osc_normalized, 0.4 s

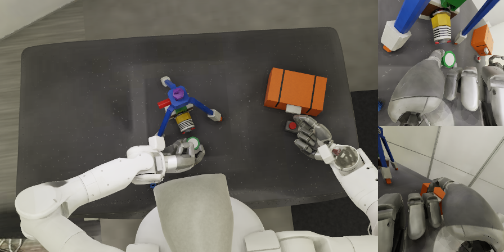R 427 -366 134, 74 58 34, -6 -45 89, 0, tips -41 -94 187, -39 -97 187, -23 -77 97, -4 -81 91, 15 -88 82. L 380 -14 80, 77 -46 -45, -50 -86 2, 41, tips -47 73 199, -46 125 199, -21 75 100, -1 76 94, 18 83 84. Camera 75 26 1538, 24 -2 -97, -10 -100 0

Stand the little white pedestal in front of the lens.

[-0.002, 0.000, -0.001, -0.193, -0.149, 0.111, 1.00, 0.000, 0.000, 0.000, 0.000, 0.000, 0.000, 0.000, 0.000, 0.000, 0.000, 0.000, 0.000, 0.000, 0.000, 0.000, 0.028, -0.032, -0.024, 0.013, -0.007, -0.007, 0.45, 0.000, 0.000, 0.000, 0.000, 0.000, 0.000, 0.000, 0.000, 0.000, 0.000, 0.000, 0.000, 0.000, 0.000, 0.000]
